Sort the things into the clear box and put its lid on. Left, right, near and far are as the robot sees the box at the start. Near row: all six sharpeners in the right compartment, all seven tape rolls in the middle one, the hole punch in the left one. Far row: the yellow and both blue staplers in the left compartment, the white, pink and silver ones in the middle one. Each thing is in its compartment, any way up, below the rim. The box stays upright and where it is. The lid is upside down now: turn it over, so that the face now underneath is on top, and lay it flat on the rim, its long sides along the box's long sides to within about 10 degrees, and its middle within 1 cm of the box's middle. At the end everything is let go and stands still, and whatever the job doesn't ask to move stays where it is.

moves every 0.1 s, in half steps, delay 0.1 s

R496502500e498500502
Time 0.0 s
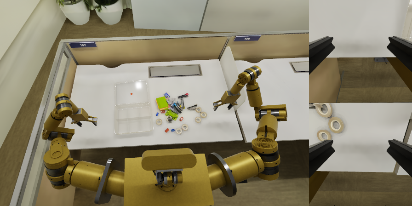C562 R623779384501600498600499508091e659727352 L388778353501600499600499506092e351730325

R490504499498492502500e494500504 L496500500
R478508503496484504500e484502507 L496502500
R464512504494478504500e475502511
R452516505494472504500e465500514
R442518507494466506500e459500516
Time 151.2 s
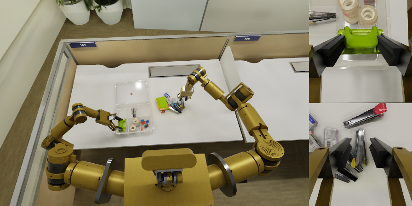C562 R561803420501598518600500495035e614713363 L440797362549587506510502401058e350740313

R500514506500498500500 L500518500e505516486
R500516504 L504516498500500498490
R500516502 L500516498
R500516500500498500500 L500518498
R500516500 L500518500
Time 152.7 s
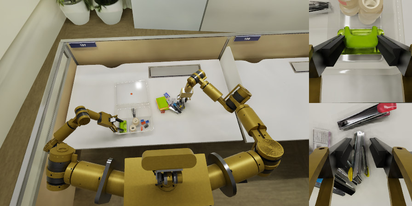C562 R561812421500598518600500496025e613716362 L440806363549587507511502401059e351745309

R500500500498500500476 L500500498500500500513
R500500500500500500476
R498498500500500500476
hold
hold
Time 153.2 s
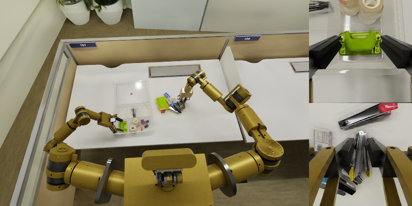C562 R561812421500599517600500496025e613716362 L440806363549587507510502401071e351745309

R500492500 L500492500
R500484500 L500484500
R500482500 L500482502
R500480502 L500480502
R500480502 L500480502
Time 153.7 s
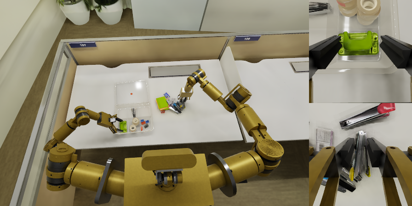C562 R560810421501599517600500497025e613715363 L440804362549587506510501401071e352745309

R500484502 L500484502
R500492502 L500492502
hold
hold
hold
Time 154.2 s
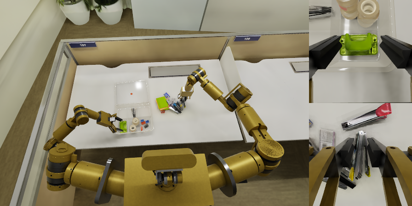C562 R560807421501599517600500497025e613713363 L440801362549587506510501401071e351743311

R500480500 L500470500
R500462500 L500442500
R500454504 L502428506
R500452504 L502428506
R500450504 L502428506502502498480
R500448504 L502428506502502498480
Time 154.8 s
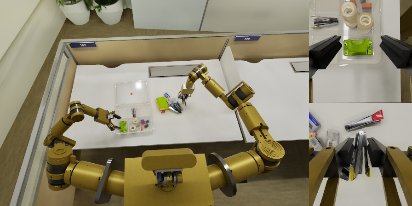C562 R561797421501599517600500497025e614710364 L440787361549587505510500401068e352739317

R500470504 L500456508504500500488
R498492504 L502486508
hold
hold
hold
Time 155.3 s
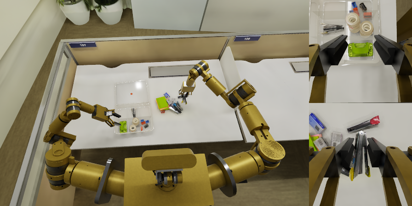C562 R561792421501599517600500497025e613707365 L440778363549587507510502400050e352735321

R496500496500502500490e498500500
R485504485498510502490e488502497
R470508472496520502490e472502494
R454512459494528502490e458502492
R443512449494534504490e451502489
R437512440494536504490e449504487
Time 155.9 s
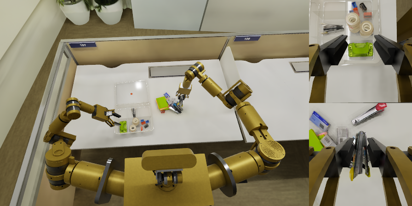C562 R552793414501599513596503473025e606707363 L440778363549587507510502401050e352735321

R439514436492536502490e443502485
R441512437492536500490e441500483
R445508441494534500490e447500481
R453506445496528500490e457500484
R464506458498520500490e469500486
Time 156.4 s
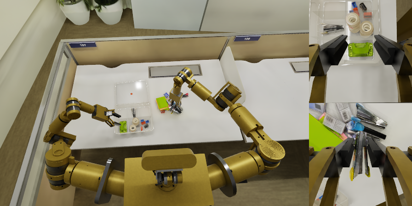C562 R538796398504600507581501441025e594707360 L440778363549587507510502401050e352735321

R479504475498512500490e480500491
R493502490e490500495
hold
hold
hold
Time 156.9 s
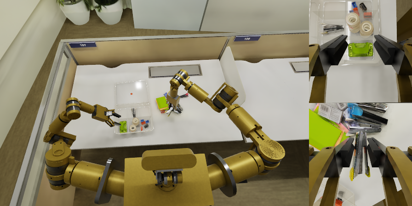C562 R536797395504600506578500437025e591707359 L440778363549587507510502401050e353736322

hold
L504500502498498500500e504500502
L516506507496494500500e514504509
L531514514494490500500e525508517
L547520519492486500500e539510524
L563524522490482501500e552510533
L577526524488478501500e566510538
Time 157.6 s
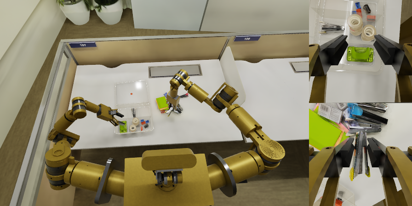C562 R536797395504600506578500437025e591707359 L449784366547588507523495403050e361737326

L591528527490476501500e576510540
L601528526492476504500e586506541
L607526522494476504500e594502541
L615520523496476504500e600498538
L617516523500476504500e606492534
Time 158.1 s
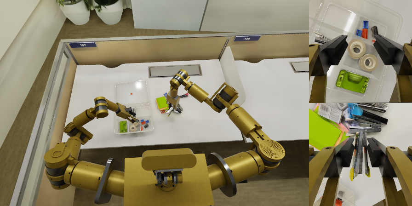C562 R536797395504600506578500437025e591707359 L474791374542590512549488413050e383738335

L621508519504476502500e607488526
L619500513506478502500e607484520
L618492511510480501500e603480514
L614484510512482497500e596480507
L604480506514484497500e588478503
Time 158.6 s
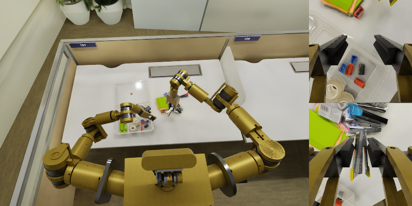C562 R536797395504600506578500437025e591707359 L504791380537589527568494427050e408735341

L596476503514486497500e582478499
L584472499512490495500e568480496
L568474496510492495500e552482495
L550480497508494496500e538486494
L530488498506498498500e522492497
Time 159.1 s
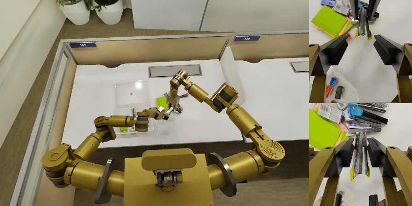C562 R536797395504600506578500437025e591707359 L523786381536584540576498435050e424730340

L512496499e506498498
hold
hold
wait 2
R496490494
R491480489
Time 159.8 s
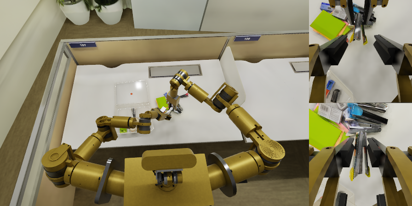C562 R536797394505600505578499437025e590707358 L525785380536584541576499435050e427729340

R489476489
R488478491
R488478491500498498490
R489476489 Le491488510
R487474487 Le491486512
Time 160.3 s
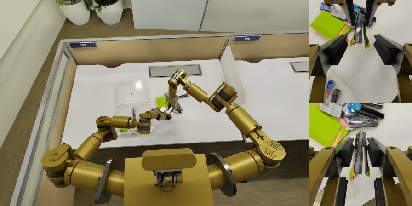C562 R533791391506600505578498438025e588705358 L525785380537584541576498435050e427729340

R491478489 L496496506
R488478491
R489478489
R489476487
R491478489
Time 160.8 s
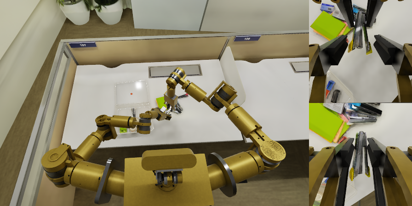C562 R531785388506600505578498437025e586702357 L525785381536583541576499435050e426727341

R492488496
R496496500 Le494490508
L500500498500500498460e494492506
L498500502500500500460
L500502500500500500460
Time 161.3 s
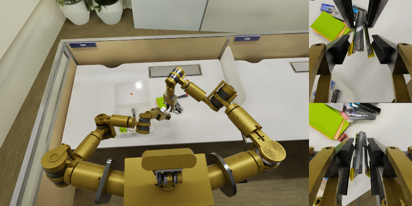C562 R531783387507600505578498438025e585701357 L525784381537583541576499435042e426726342

L502500500500500500460
L500502498498500500460
R500500500500500500518
R500500500500500500518
R500500500500500500516
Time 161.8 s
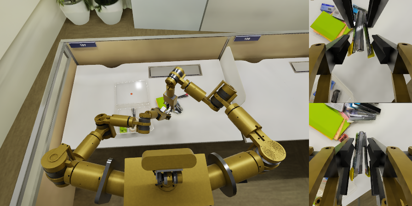C562 R531783387507600505578498438037e585701357 L525785381537583541576499435042e426726342

R500500500502500500505
hold
hold
hold
R500488498
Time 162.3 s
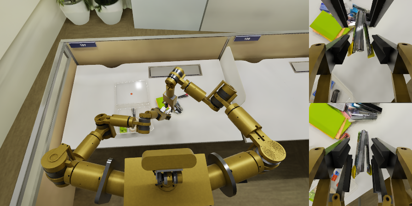C562 R530783387506600506578499438040e585700357 L525785380537583541576498435042e426726342

R500476498
R498472502
R498474502
R498484500
R498486500500500500516 L500494500
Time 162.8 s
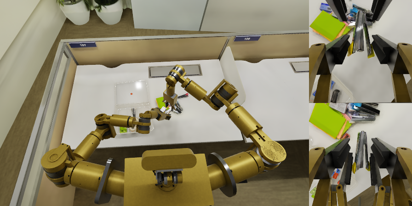C562 R530778387506600506578499438040e585698357 L525785380537583541576498435042e426726342

R498482500500500500516 L500490500
R498480500500500502511 L502490500e497482510
R498482500 L502492500e497482510
R500486502 L498490504
R500486500 L500492502
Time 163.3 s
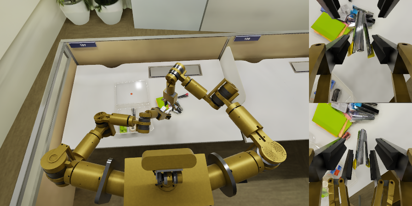C562 R529773387505600505578499437055e584695357 L525783380537583541576498435042e425723343

R498486500 L500494500
R498488502 L500494500
R500490500 L502494500
R500492500 L502494500
R500492502 L500496500
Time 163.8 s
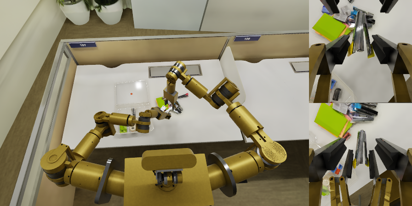C562 R530771387505600505578499437055e584693357 L525782381537583541576499435042e425722344

R500492500 L500496500e496486508
R500492500 Le496484508
R498494500 L498494504
R498494500 L500496502
R500494500 L500498500
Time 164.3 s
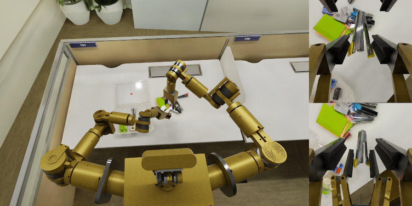C562 R529769387505600506578499437055e584692357 L525781381537583541576498435042e425720345

R500494500 L500498500
R498494500 L500496500
R498494500
R500494500
R500496500 L502498500
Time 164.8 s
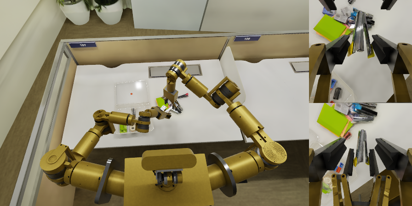C562 R529768387505600505578499437055e584691357 L525780381537583541576499435042e425719345

R500496502 L500496500e498486506
R500494500 L500496500e496486508
R500494500 L500496502
R498496500 L500498500
hold
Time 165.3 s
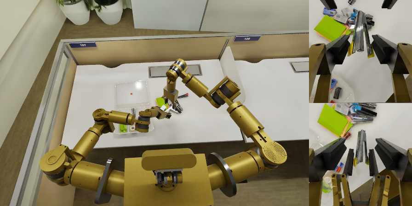C562 R529767387505600506578499437055e584691357 L525779380537583541576498435042e423719346

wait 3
L480506507500494500490e490510499
L425520520494478500490e460534498
L356542534488460499490e424560492
L293556540488444501490e395580480
L248562536488434503490e378586465
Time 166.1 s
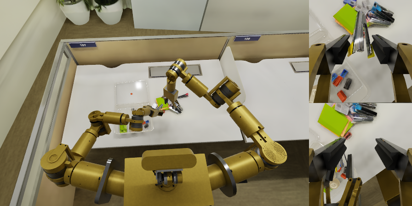C562 R529767387505600505578499437055e584691357 L497785388524586546591496459042e411727343

L229558519490432503490e370580453
L234546501494434506490e379564445
L278530487498446508490e405546451
L363518486500468506490e440526467
L448508493500488502490e475510485
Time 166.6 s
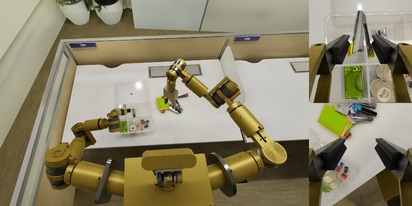C562 R529767387505600505578499437055e584691357 L439794390496588548599499510042e387742334

L490502497
hold
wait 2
R500510506502494498500e500506500
R499538522510478497500e506528502
R494570532518458497500e518558505
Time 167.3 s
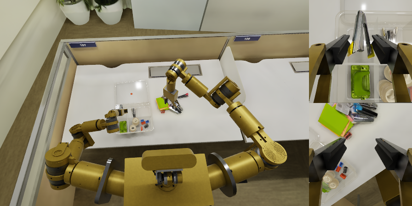C562 R529768388505600508581500441055e584692357 L437794390495588548599500511042e384743333

R488596529522442495500e526580503
R483610517523432491500e528590498
R476610495521428491500e531592492
R471600474516432495500e533584490
R476580463512446497500e529568490
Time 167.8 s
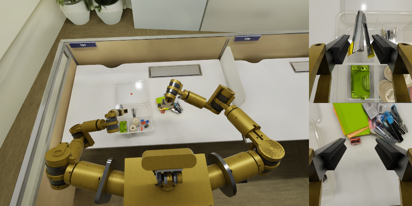C562 R521794392496595531600502505055e590712357 L437794390495588548599500511042e384743333

R488550471506468496500e517540491
R497522486500488498500e504516496
R500504496
hold
hold
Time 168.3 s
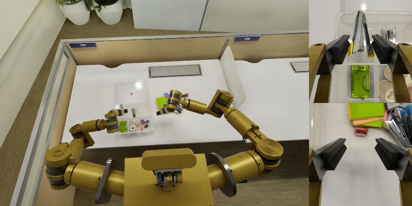C562 R520801388493594533598500519055e593719355 L437794390495588548599500511042e384743333

hold
R500506506498502500495 L500508498
R497510512496504500495 L498516496498502500490
R497512514494506500500 L494518496496502500490
R497510512494504498500 L494516498
R497510512494504498500 L496518498498500500490e499516484
R495508512494506500500 L498518498496502498490e501518484
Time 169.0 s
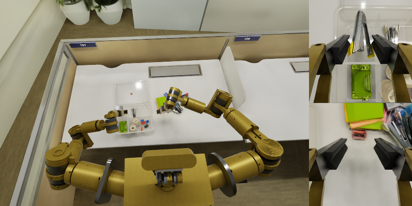C562 R520804392496596529599500516051e591719355 L436798389495588546599500511042e382745331

R497510512494506500500 L502520496
R497510512494504500500 L500520498
R498506506 L498514498
R498508504496504500500 L500514496498500500490
R498512504494504500500 L500516498
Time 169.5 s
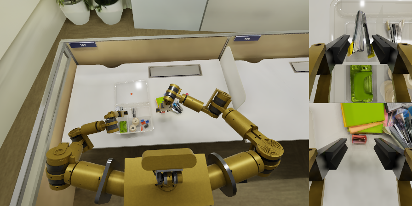C562 R520806394497597524599500512051e587717354 L437802389498589545599498510042e382747328

R498514504494504500500 L500518498498502500490
R498514504496504500500 L500520498
R498508502 L498512500e507514488
R500510500 L498512498e509516486
R500514500 L504518496
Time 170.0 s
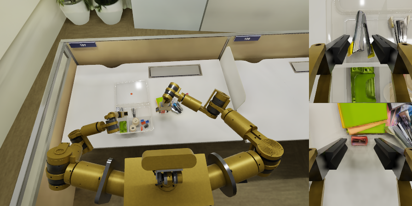C562 R519809396498598522600500509051e585717352 L436806388498590544600498509042e381749326

R500516498 L502518496
R500514498 L500514498
R500512500 L500514498
R500508500 L500510498
hold
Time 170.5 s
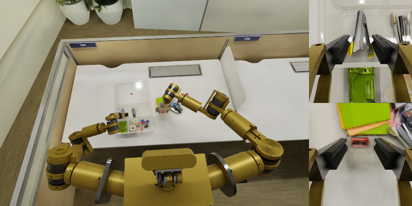C562 R519812396498598522600500509051e585718352 L437809388498590544600498509042e381751324

hold
R500500498498500500460 L500500500498500500514
R500500498498500500460 L500500500498500500509
R500500500500500500462 L500498502500500500507
R500500500500500500470
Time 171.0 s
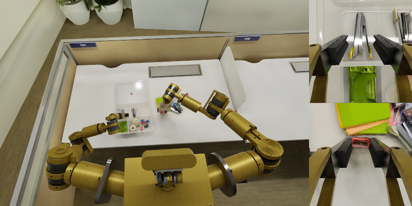C562 R519812396498598521600500509031e585718352 L437810387498590543600498509049e382751324

R500500500500500500470 Le504506494
R500500500500500500470 Le506506494
R500492500 L502494498
R500484500 L500486500
R500482500 L500480502
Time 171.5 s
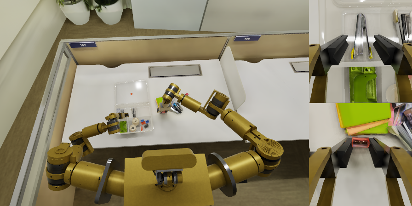C562 R519811395498598521600500510031e585717352 L436809387497590543600499509049e382751324

R500480502 L500478502
R498480502 L500478502
R500484502 L502484502
R500492502 L502492502
Le508508494
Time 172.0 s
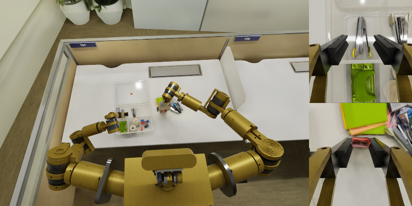C562 R519807395498598522599500510031e585716353 L436805387497590543600499509049e383750325

Le508508492
hold
hold
R500482500 L498466500
R500464500 L500434500
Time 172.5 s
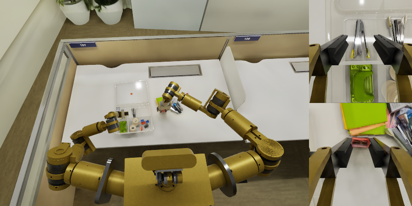C562 R519806395498598521600500510031e585715353 L435803386497591542600499509049e385749327

R498456502 L506420506
R500454502 L506418506
R500452502 L506418506
R498448504 L508418506
R498470504 L506450506e527484518
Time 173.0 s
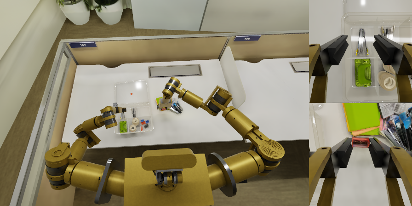C562 R519795395498598521600500510031e585710355 L435785387497591542600500509049e390744334

R498490504 L506484504
hold
hold
hold
L486502499498500502500e492498500
L450510495490500503500e464492502
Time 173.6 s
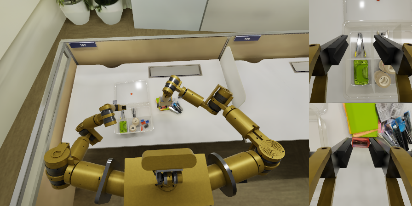C562 R519792396498598522600500510031e585708355 L436780388498590543600499509049e390741336

L407514487480500505500e430482502
L375510479476500507500e406472497
L365502470474500503500e392464490
L370490463476500499500e391462482
L388480462480500495500e403462476
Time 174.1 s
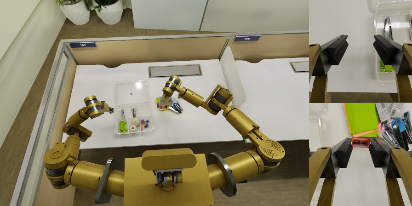C562 R519792396498598522600500510031e585708355 L408783379496598521600503504049e372736334

L416478467484498493500e423468478
L447482479492498496500e453478485
L478492495e480492493
L494498500
hold
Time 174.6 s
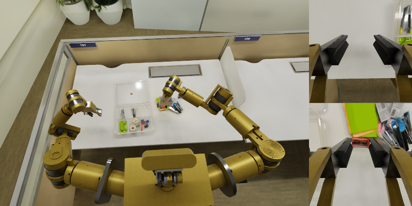C562 R519792396498598522600500510031e584709354 L396780374499599513600500505049e359730331

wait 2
R427510448502478506490e473512480
R295518338503436520490e425530442
R341514365499450516490e443522453
R389504380497466512490e456514461
R434500432502480508490e475508477
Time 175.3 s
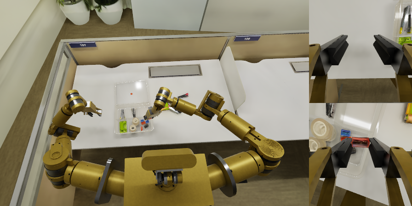C562 R488794371480596519590510541031e575712347 L396779374499599513600500505049e359730331

R476500469500492502490
hold
hold
hold
hold
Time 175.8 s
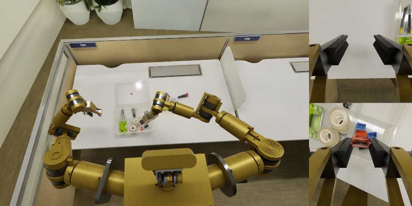C562 R484794366478596518588512545031e572713345 L396779374499599513600500505049e359730331

R500512502
R502524502
R504524500
R502526500
R498528498
R500526498500500502490
